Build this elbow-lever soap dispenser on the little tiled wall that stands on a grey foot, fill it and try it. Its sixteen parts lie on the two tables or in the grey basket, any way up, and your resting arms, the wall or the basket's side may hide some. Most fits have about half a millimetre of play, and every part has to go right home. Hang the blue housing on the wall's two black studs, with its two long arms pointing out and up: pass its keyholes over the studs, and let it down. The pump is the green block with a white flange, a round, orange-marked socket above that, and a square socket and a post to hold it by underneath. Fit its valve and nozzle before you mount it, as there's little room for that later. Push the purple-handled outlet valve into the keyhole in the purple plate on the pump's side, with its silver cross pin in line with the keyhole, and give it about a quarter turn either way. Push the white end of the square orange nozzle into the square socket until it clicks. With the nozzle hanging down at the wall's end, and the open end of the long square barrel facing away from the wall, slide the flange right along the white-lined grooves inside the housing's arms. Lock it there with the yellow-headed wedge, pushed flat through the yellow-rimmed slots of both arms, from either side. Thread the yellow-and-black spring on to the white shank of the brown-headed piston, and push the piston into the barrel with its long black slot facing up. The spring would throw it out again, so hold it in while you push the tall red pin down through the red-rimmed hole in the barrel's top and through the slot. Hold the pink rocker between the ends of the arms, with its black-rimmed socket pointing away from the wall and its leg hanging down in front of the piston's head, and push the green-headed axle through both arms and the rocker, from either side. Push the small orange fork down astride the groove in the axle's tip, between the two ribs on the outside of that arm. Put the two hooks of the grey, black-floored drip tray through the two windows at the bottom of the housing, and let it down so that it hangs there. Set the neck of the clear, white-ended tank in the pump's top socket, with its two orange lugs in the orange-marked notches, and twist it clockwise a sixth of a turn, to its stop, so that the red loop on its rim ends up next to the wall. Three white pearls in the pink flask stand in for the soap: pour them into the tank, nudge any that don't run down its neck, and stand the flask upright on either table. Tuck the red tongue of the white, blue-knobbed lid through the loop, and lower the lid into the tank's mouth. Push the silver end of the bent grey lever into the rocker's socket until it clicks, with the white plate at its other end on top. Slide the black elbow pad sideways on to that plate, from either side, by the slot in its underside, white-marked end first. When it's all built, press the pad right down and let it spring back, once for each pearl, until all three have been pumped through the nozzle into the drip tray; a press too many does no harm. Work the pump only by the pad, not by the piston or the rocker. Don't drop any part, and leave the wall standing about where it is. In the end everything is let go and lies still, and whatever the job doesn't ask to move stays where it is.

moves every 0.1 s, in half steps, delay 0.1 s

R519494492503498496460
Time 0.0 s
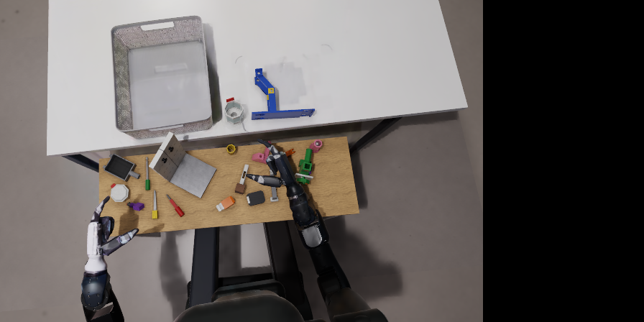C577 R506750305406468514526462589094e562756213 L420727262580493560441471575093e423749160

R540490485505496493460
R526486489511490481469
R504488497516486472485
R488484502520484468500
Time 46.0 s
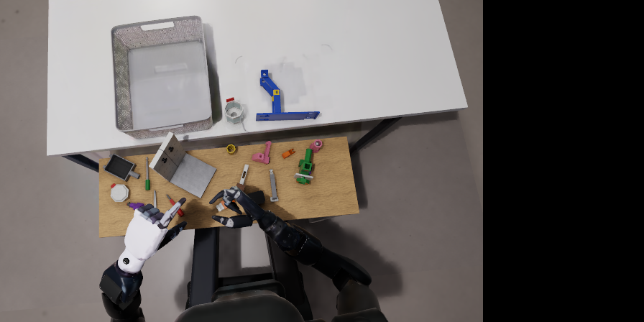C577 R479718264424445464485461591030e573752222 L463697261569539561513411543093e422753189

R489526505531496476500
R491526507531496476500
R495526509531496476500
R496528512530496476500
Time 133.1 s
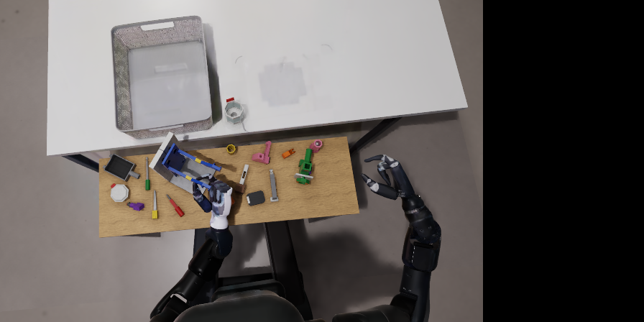C577 R576720292406469512523464590031e603740200 L466740286437431536548502588007e448756197

L492498503
L492498501
L494500499
L496502499
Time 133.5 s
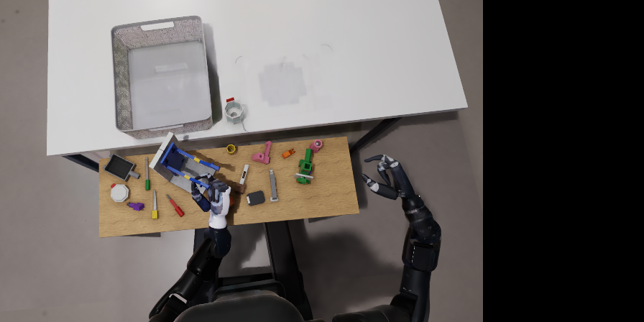C577 R576720292406469512523464590031e603740200 L464740287436432537549501587007e447756197

L496504499
L496504499
L496500499
L498498500
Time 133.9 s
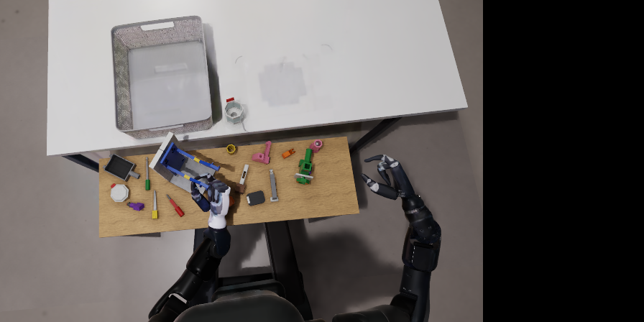C577 R576720292406469512523464590031e603740200 L464740287437432537550501587007e447756197

L496500503
L491500505
L489498507
L491500507
L494500503
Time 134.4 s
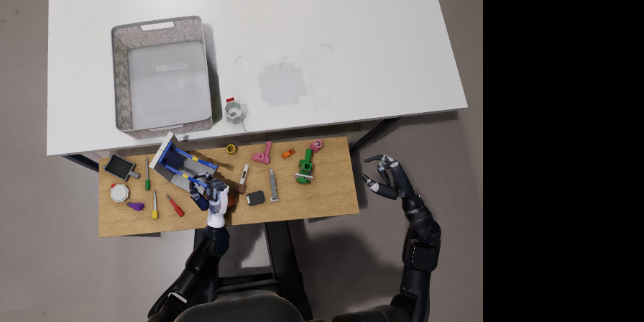C577 R576720292406469512523464590031e603740200 L463740288436432537549501587007e446756198

Le489498507
hold
hold
L496496499
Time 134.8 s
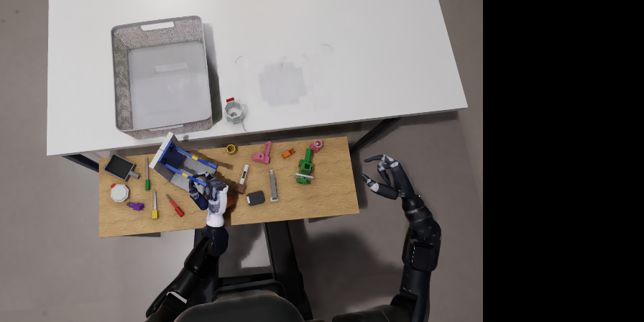C577 R576720292406469512523464590031e603740200 L463741288437432538550502587007e445756198

L496496499
hold
hold
hold
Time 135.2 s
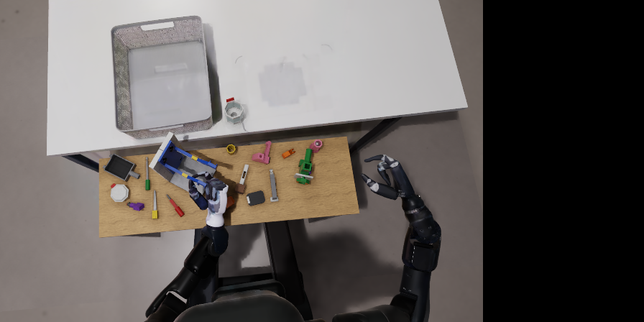C577 R576720292406469512523464590031e603740200 L463740288437432537550501587007e445756199

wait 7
L500508500
L500514498
L500512498
L502514500
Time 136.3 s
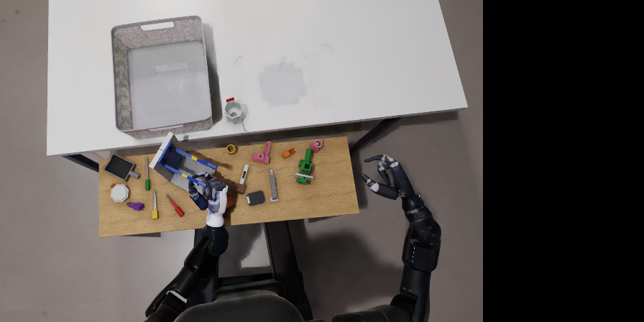C577 R576720292406469512523464590031e603740200 L462742288437432537549501587007e445756199

L502516500
L500516500
L500516500
L502510500
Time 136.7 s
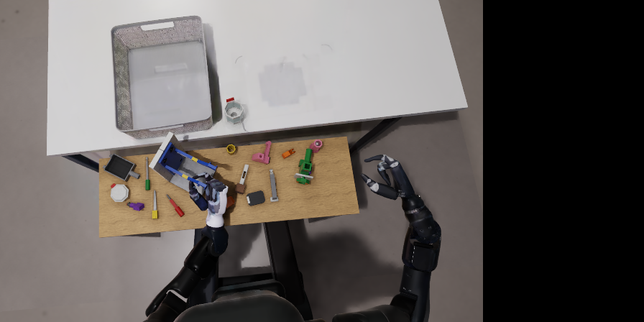C577 R576720292406469512523464590031e603740200 L462744288437432537549501587007e445756200

L500506500
hold
hold
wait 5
L500500500500498500522
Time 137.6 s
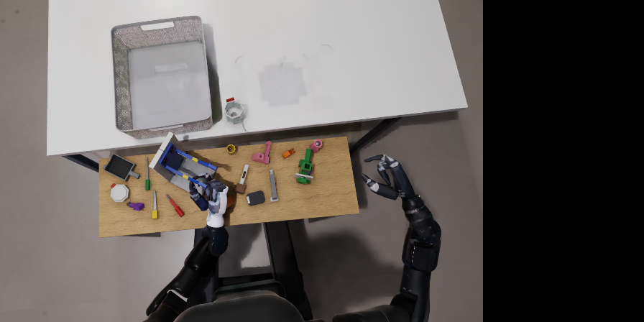C577 R576720292406469512523464590031e603740200 L462745288437432537549501587007e446756200

L500500500500498500522
L500500500500500500511
L504502501
L504502501
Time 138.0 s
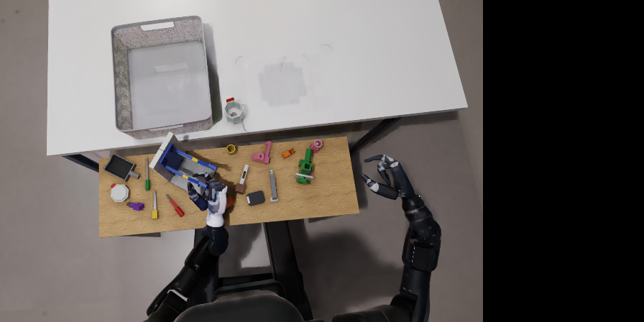C577 R576720292406469512523464590031e603740200 L462745288436432536548501588018e446756200

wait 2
L513502494
L524502487
L522502489
L518504488
L516504488
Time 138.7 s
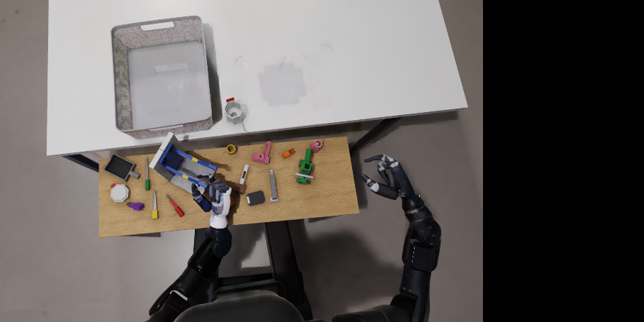C577 R576720292406469512523464590031e603740200 L465745286436432536549500587018e448756199

L520504489
L518504488
L516502488
L515502490
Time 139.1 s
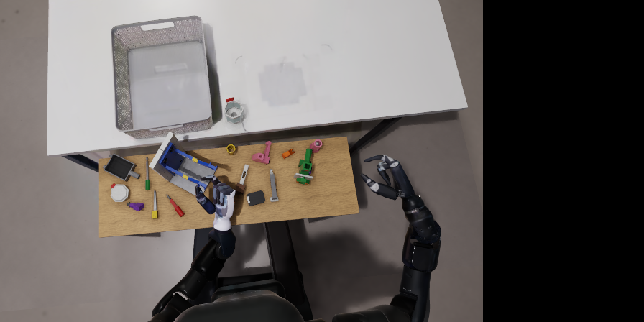C577 R576720292406469512523464590031e603740200 L468745285436432536549500587018e450756198

L515502490
L511502491
L505502495
L503502496
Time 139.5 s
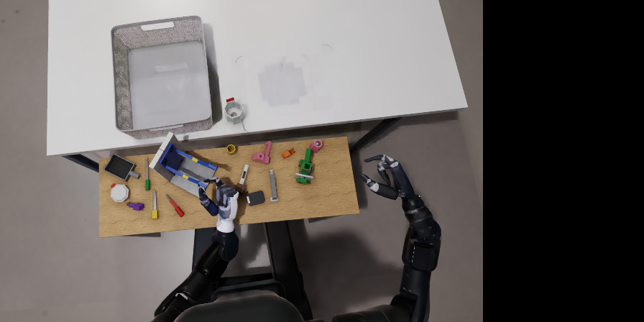C577 R576720292406469512523464590031e603740200 L470745284436432536549500587018e451756198

L503502496
L503502496
hold
hold
hold
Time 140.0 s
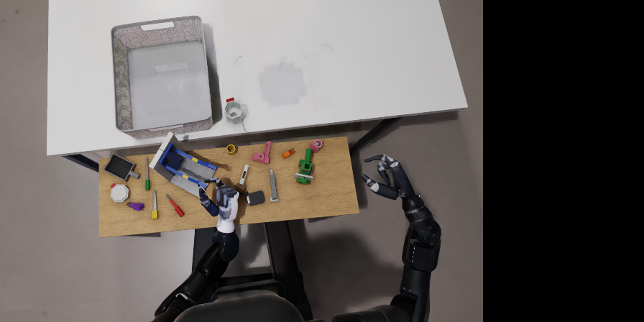C577 R576720292406469512523464590031e604739200 L470745283436432536549501587018e451756198

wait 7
R513502496501496496500
R526502489501492494500
R496510499499484490500
R456520512498476484500e494506546
R448514515500478486500e481514550
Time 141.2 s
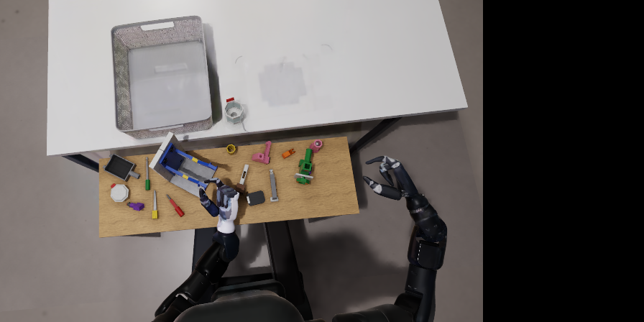C577 R576723291403475504513464592031e605738202 L470745283436432536549501587018e451756197

R443508519503478490500
R435518517502474486500
R448512515504480488500
R450506513504480486500
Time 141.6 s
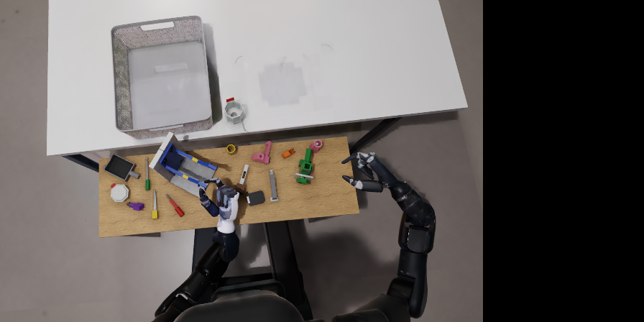C577 R564728293402484487494465593031e603739211 L470745283436432536549501587018e451756197

R438518510503474480500e478504556
R454510510504480486500e477506547
R452504514506480489500
R438518508503472480500
